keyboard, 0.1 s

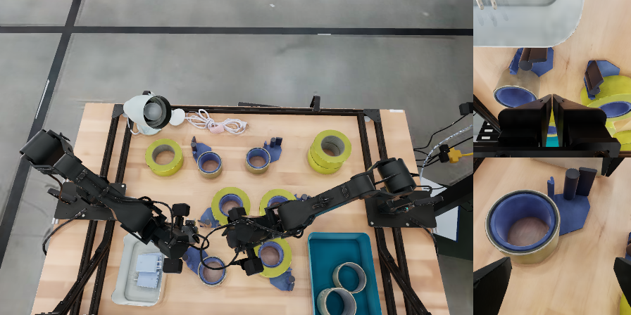R -21 948 149, -64 74 -19, -29 0 96, 79. L -133 946 164, 44 90 -4, 6 1 100, 0. Camera 1040, 0 91 42, 100 0 0

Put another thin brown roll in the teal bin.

R> d1 f2 s7 L> a3 f1 s6
